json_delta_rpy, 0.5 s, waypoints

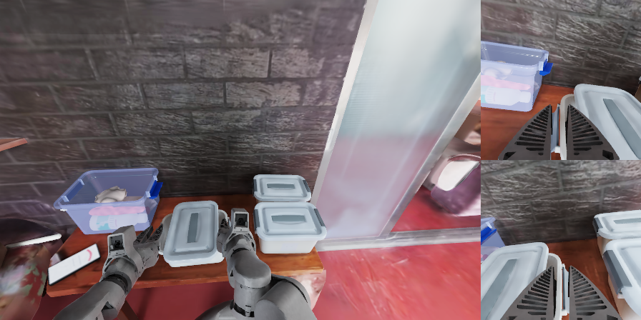R 345 54 152, 85 16 -50, 10 -98 -15, 26. L 317 302 148, 91 4 -40, 11 -98 14, 28. Base. Camera -114 24 703, 84 -1 -54, -1 -100 1

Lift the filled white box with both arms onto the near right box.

{"right": {"position": {"x": -0.3, "y": 4.6, "z": -26.5}, "rotation": {"roll": 0.3, "pitch": -0.5, "yaw": 0.2}, "grip": 0.00}, "left": {"position": {"x": -0.6, "y": -6.6, "z": -26.5}, "rotation": {"roll": -0.7, "pitch": 0.1, "yaw": 0.0}, "grip": 0.00}}
